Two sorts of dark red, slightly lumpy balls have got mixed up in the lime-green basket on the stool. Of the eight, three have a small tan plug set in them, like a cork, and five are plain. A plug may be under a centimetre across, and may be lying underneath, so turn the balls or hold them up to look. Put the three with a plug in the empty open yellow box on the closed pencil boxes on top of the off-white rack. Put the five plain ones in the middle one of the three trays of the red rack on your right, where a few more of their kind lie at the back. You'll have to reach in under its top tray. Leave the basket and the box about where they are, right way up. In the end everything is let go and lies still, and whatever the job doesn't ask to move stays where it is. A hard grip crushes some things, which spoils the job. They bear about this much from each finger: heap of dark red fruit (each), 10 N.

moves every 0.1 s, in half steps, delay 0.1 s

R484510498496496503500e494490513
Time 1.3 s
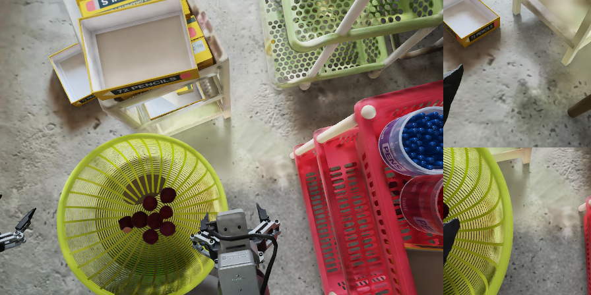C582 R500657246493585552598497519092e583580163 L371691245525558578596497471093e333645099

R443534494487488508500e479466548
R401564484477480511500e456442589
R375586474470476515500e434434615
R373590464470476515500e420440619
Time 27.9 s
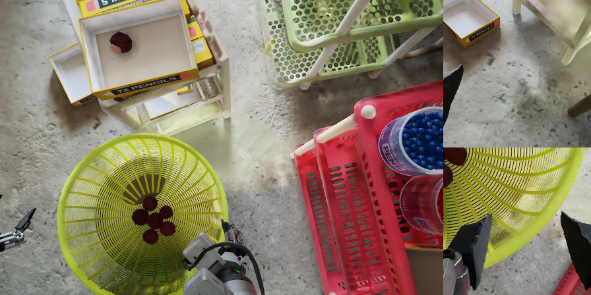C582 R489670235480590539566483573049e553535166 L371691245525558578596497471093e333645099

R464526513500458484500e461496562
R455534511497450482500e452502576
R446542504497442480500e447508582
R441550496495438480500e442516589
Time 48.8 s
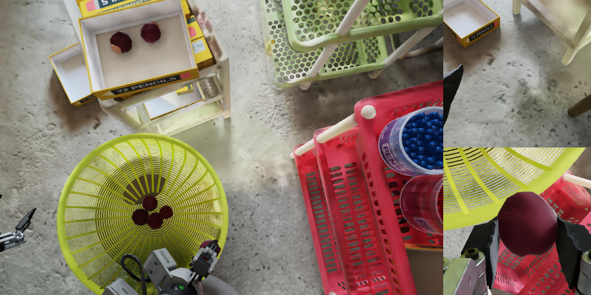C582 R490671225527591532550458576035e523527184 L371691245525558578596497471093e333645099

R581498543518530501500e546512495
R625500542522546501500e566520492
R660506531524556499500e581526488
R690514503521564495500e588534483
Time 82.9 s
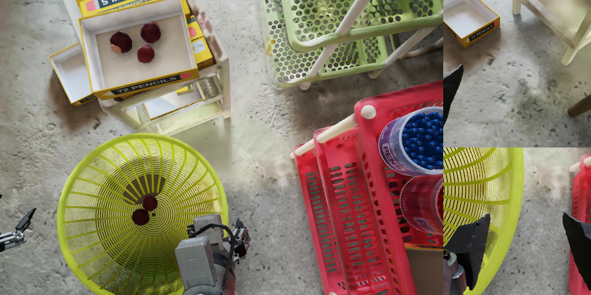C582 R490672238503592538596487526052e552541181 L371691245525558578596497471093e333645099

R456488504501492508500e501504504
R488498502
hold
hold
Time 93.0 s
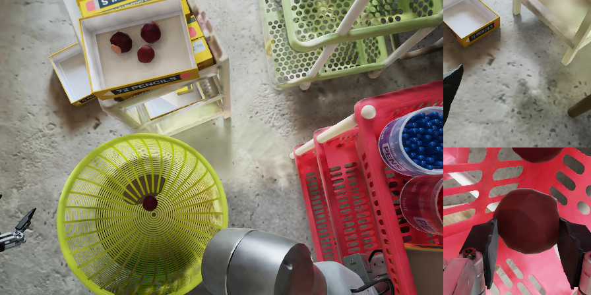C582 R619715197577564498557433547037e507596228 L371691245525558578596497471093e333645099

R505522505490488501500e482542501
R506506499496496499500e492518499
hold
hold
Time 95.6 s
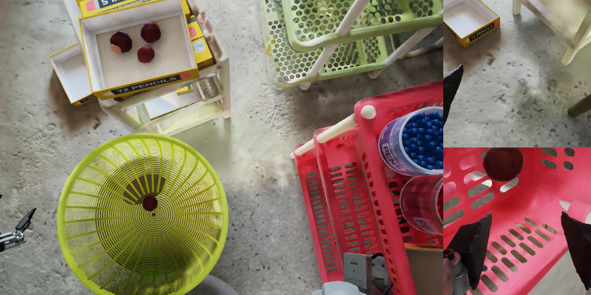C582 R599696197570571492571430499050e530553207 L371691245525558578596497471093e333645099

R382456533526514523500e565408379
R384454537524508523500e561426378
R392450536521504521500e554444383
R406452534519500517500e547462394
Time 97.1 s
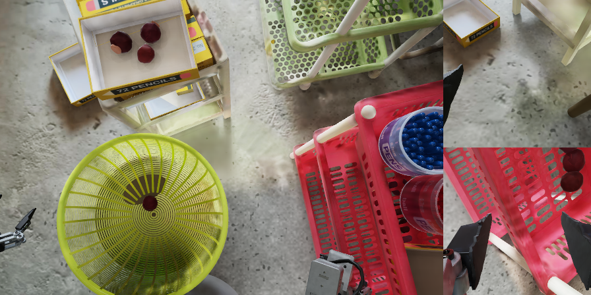C582 R565680209552585508584450480050e548533171 L371691245525558578596497471093e333645099

R394502578513476518500e496504515
R345500599518466526500e495506523
R307492603521460531500e494510529
R283482590521456533500e492510531
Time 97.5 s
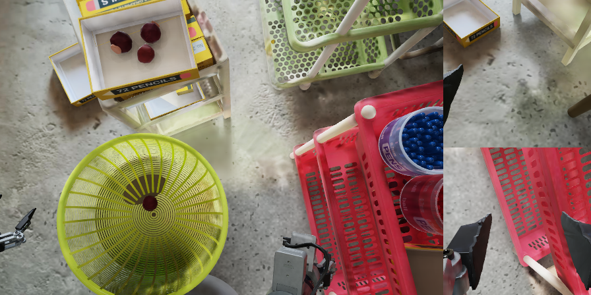C582 R536680227533590527594467494050e548534174 L371691245525558578596497471093e333645099

R282470570519458534500e492510529
R298466545515462530500e494510527
R338468528512470525500e495508521
R397478511507480517500e496506513
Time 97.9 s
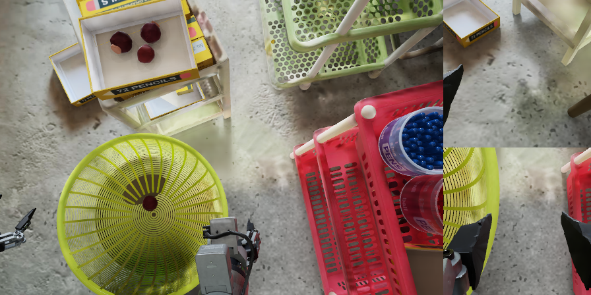C582 R496673239505590543598487517050e547536178 L371691245525558578596497471093e333645099

R458490502501492508500e499502504
R490498499
hold
hold
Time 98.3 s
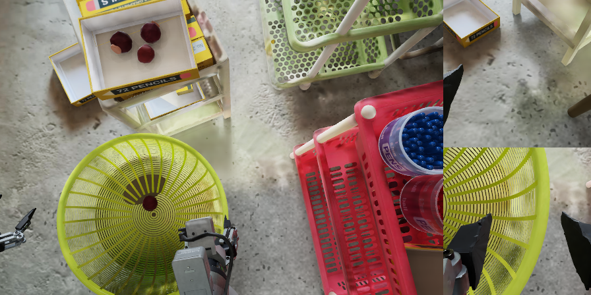C582 R491672239501590543597490520050e544537182 L371691245525558578596497471093e333645099

hold
R485512510500496500500e487502520
R451542527495488505500e453512563
R403584540487476510500e415530613
R360618539482468513500e388560644
R332636514480464517500e378586645
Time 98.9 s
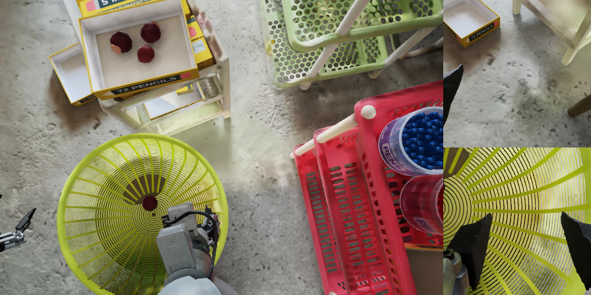C582 R472687244488593535594498535050e533542197 L371691245525558578596497471093e333645099

R335624490481466519500e390594617
R386584482486478514500e427570571
R450536493495492507500e468532529
R488508502
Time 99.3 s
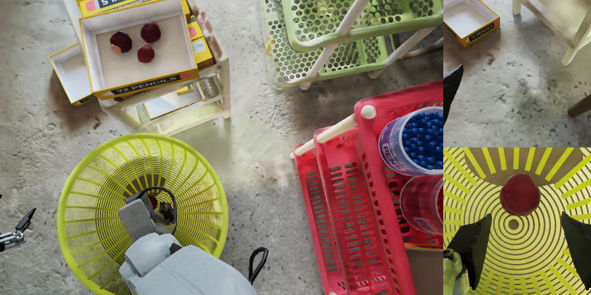C582 R448705242474594523586511550050e517554214 L371691245525558578596497471093e333645099

hold
hold
hold
R493526507e486522516
R481574519e465564539
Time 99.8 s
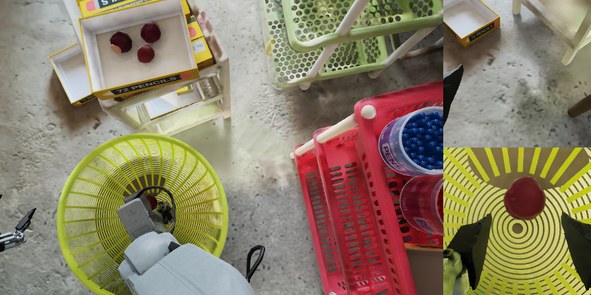C582 R447706243474594523586512550050e515558216 L371691245525558578596497471093e333645099

R481590519e460576544
R491554509e477546526
R499514506
R501502504
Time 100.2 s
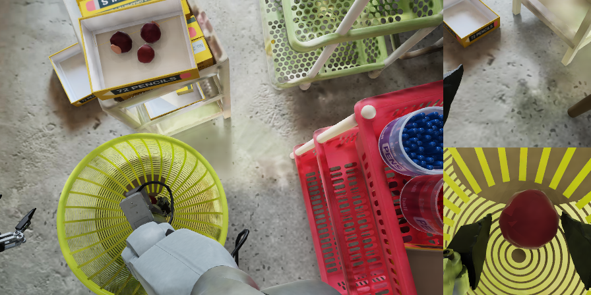C582 R445717245474594523586512550050e510566221 L371691245525558578596497471093e333645099

hold
hold
hold
R500500500500500500495
R500500500500500500495
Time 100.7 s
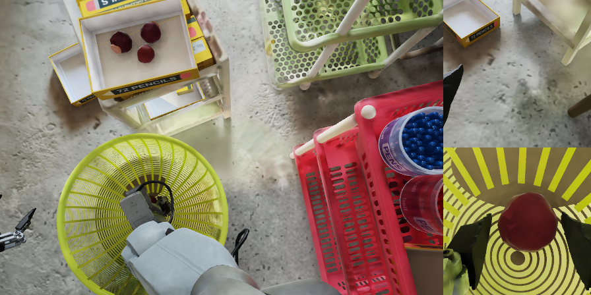C582 R445717245474594523586512550050e511566221 L371691245525558578596497471093e333645099

R500500500500500500492e527516502
R500500498500500500492e527516502
R500500498500500500492
R497500496500498500492
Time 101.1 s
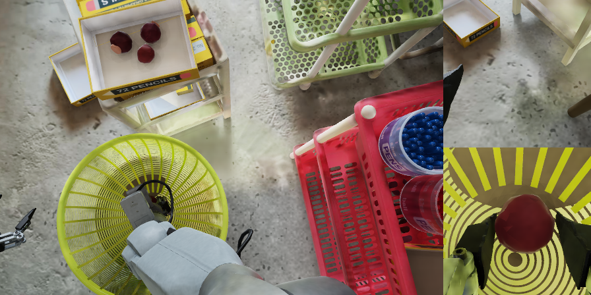C582 R445717245474594523586511550039e513568221 L371691245525558578596497471093e333645099

R500500498500500500492
R502500500500500500495
hold
hold
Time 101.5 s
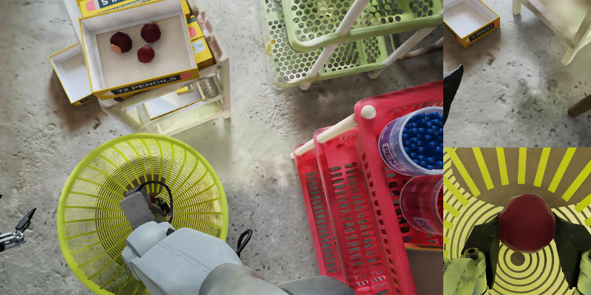C582 R445717245474594523586512550035e513568221 L371691245525558578596497471093e333645099

hold
hold
R510490501501500494500e497488496
R540462500505498481500e493456481
R575424503513496466500e488414459
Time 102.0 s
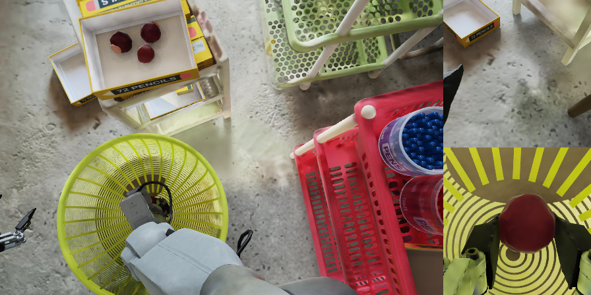C582 R449715245480595524586505550035e513562219 L371691245525558578596497471093e333645099

R607388501519494453500e485384438
R631364495522492444500e482372416
R642352491526492442500e482376402
R636356488526492444500e484392401
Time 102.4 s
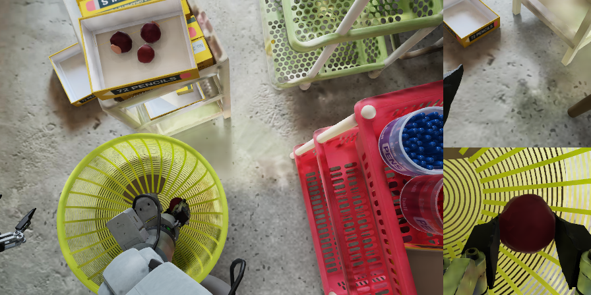C582 R476689245515591539579465551035e510543206 L371691245525558578596497471093e333645099

R611378486520494455500e487418413
R569418490512496472500e491450441
R528464496506498487500e496478474
R506492499
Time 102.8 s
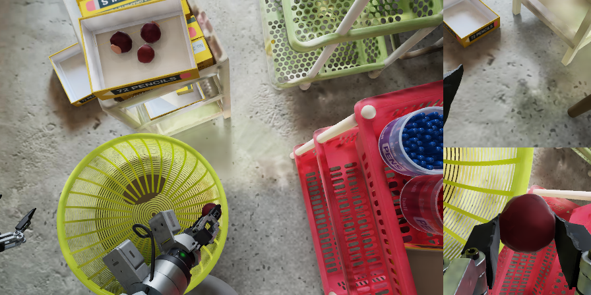C582 R492672244534581548567443548035e509530193 L371691245525558578596497471093e333645099

hold
hold
hold
R515496504502504502500e508498497
R552488511506514501500e528494486
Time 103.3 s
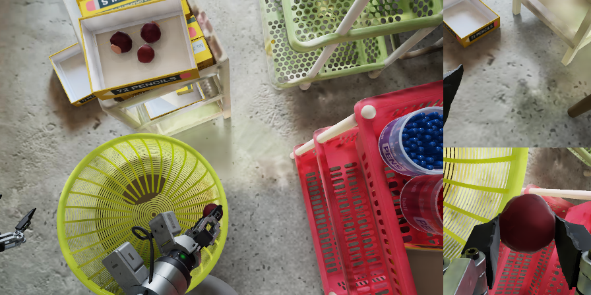C582 R493671244534581548567443548035e511530192 L371691245525558578596497471093e333645099

R605478515510526501500e553490474
R649474511512538500500e575488461
R680476490514548502500e593490448
R693486464513552504500e604496438
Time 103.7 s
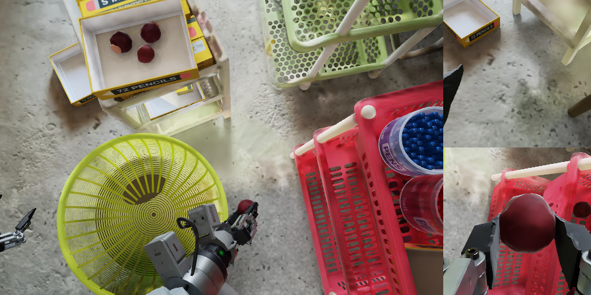C582 R520667245545577545576441525035e523529186 L371691245525558578596497471093e333645099

R688502432509554507500e609504430
R671518408505554509500e607514428
R642534390504550512500e601522429
R607544387502544512500e589528434
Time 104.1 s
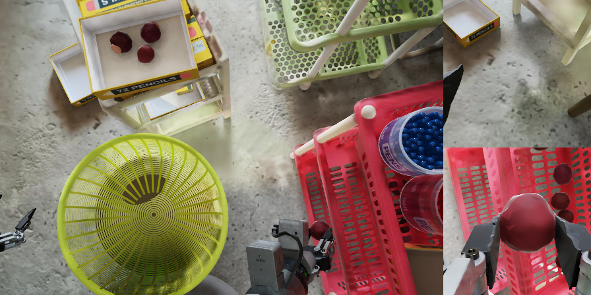C582 R555670229554578531583445493035e543531173 L371691245525558578596497471093e333645099

R573546392498536512500e573530445
R544538415497526510500e552524456
R523524448499516506500e532516473
R507512479501508504500e515508490
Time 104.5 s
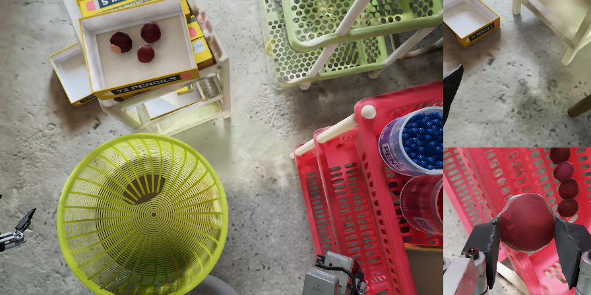C582 R565677211554582519584450478035e554535165 L371691245525558578596497471093e333645099

R502502498
hold
hold
hold
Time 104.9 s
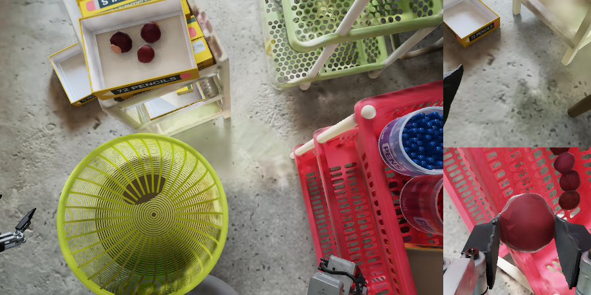C582 R566678211553582519584451477035e555536165 L371691245525558578596497471093e333645099

hold
R506504497498500500500e497500507
R520516495496502499500e488498526
R541530490491504495500e474500556
R562544485487506492500e461506582
R580552482482506490500e450516604
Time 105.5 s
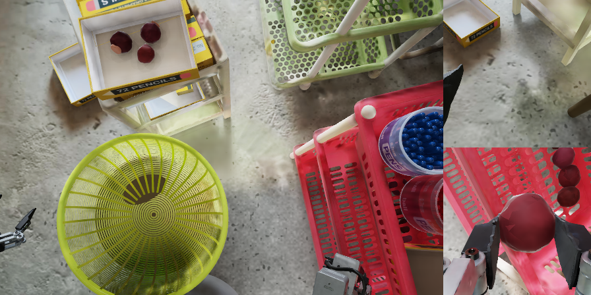C582 R572683209555582514583448477035e550537174 L371691245525558578596497471093e333645099

R595558484480504489500e438528618
R606556491482500484500e432546629
R609556498482494484500e426566632
R602558507482488484500e422584629
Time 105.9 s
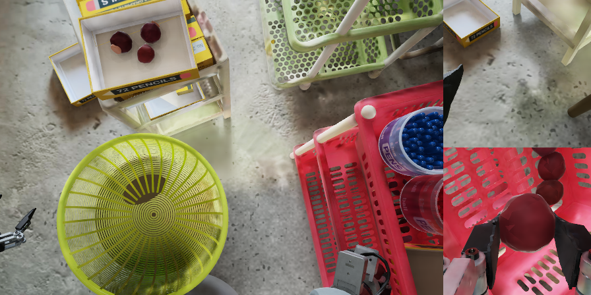C582 R590696207561579503579440484035e538545197 L371691245525558578596497471093e333645099

R592558519482482486500e420600619
R575560528480476491500e422610602
R559560534483474492500e427612583
R540560537485476496500e435608566
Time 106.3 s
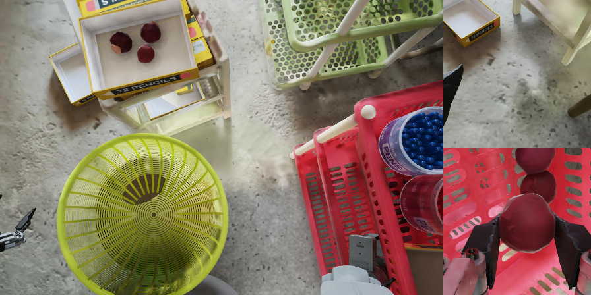C582 R605708212565576503576435503035e523564217 L371691245525558578596497471093e333645099

R521556531486478500500e444594547
R512544527488480500500e458574530
R506528515492488499500e474546518
R503512508e489520508
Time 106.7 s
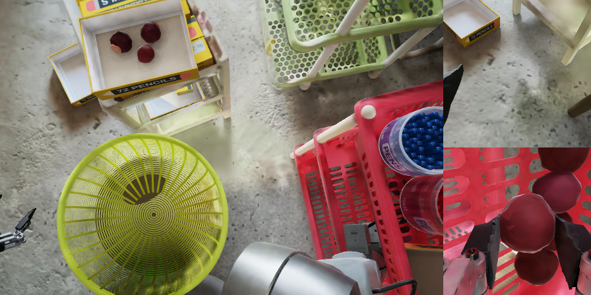C582 R607717217564576505575436518035e514578225 L371691245525558578596497471093e333645099

R502502502
hold
hold
hold
R500502498500500500516
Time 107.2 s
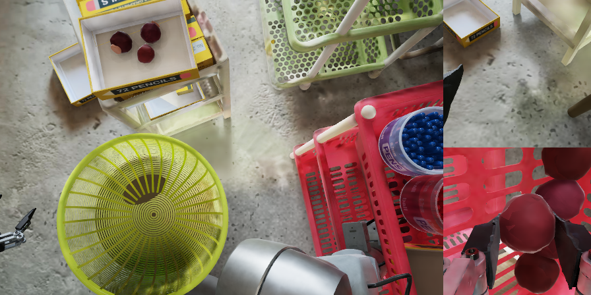C582 R607718217564576505575436518036e514580225 L371691245525558578596497471093e333645099

R500500500500500500516
R500500500500500500512e527484492
Re527484492
hold
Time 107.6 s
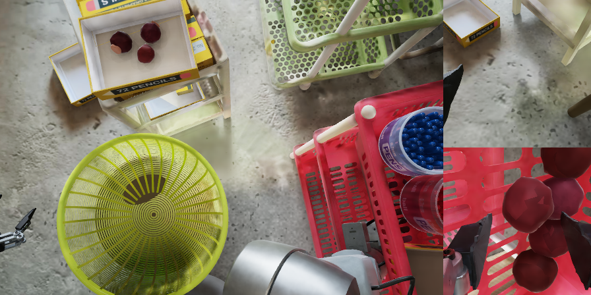C582 R608718217564576505574436518050e515579225 L371691245525558578596497471093e333645099

hold
hold
hold
hold
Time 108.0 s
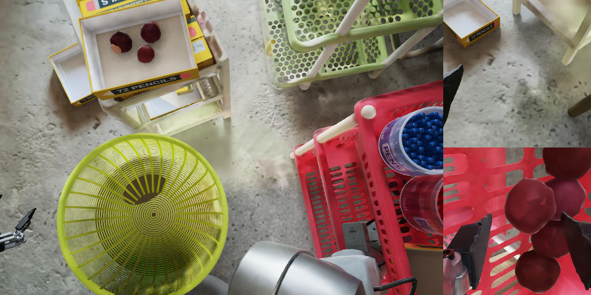C582 R607718217564576505575436518050e517578224 L371691245525558578596497471093e333645099

R500494498502502500500e507490495
R499478490506508499500e518468487
R493458481510514499500e534438473
R482444474512520500500e550414454
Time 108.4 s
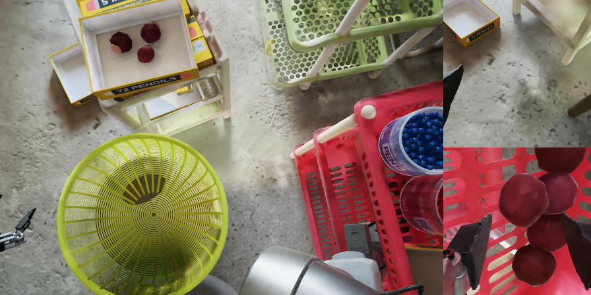C582 R608713216566575505574434512050e521571220 L371691245525558578596497471093e333645099

R463438469516524502500e561396435
R443434470519526505500e570390415
R421436471518524512500e574390394
R406436481520518513500e577400380
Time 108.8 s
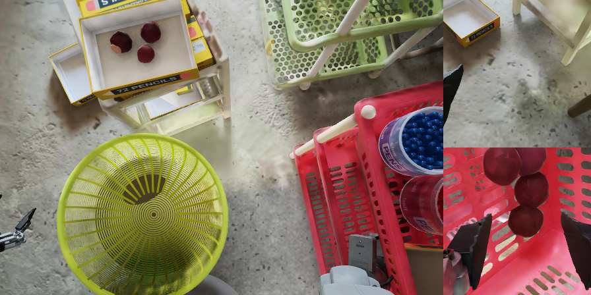C582 R599699209565576502576436491050e534552205 L371691245525558578596497471093e333645099

R394438491520512513500e578418369
R389440498518506516500e573438366
R392440508520500515500e566456369
R403442512520496513500e558474382
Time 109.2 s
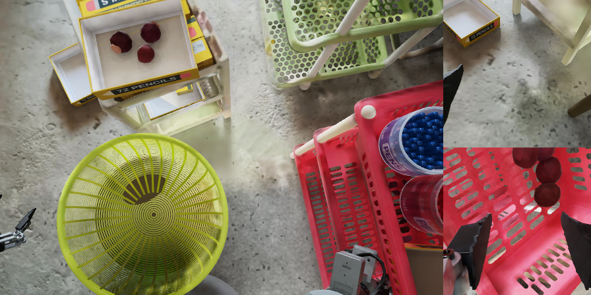C582 R579686209559580510580444479050e547538181 L371691245525558578596497471093e333645099

R417450510516494510500e548488402
R437460511511494506500e536498426
R461476508507496505500e522500454
R482490505e507500479
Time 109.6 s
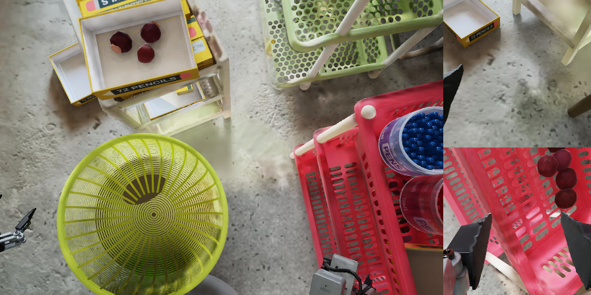C582 R566678211554582518584450477050e555536166 L371691245525558578596497471093e333645099

R496496501
hold
hold
hold
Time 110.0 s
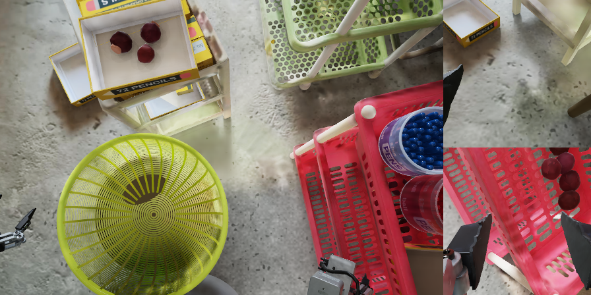C582 R566678211554582519584451477050e556536164 L371691245525558578596497471093e333645099

hold
hold
hold
hold
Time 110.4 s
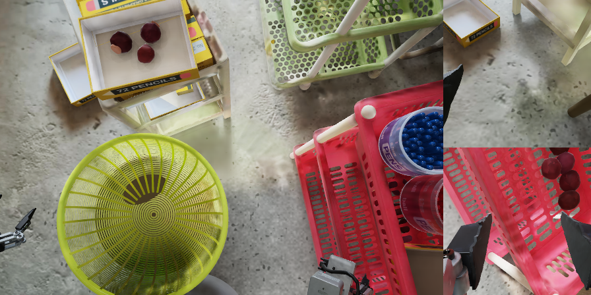C582 R566678211554582519584451477050e556536164 L371691245525558578596497471093e333645099

hold
hold
hold
hold
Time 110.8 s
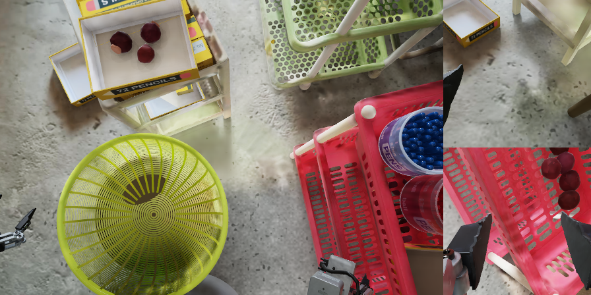C582 R566678211554582519584451477050e556536164 L371691245525558578596497471093e333645099

hold
hold
hold
hold
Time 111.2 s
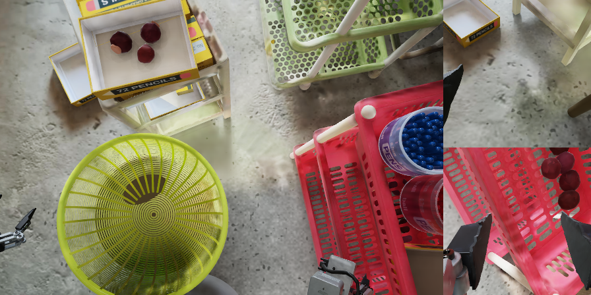C582 R566678211554582519584451477050e556536164 L371691245525558578596497471093e333645099

done
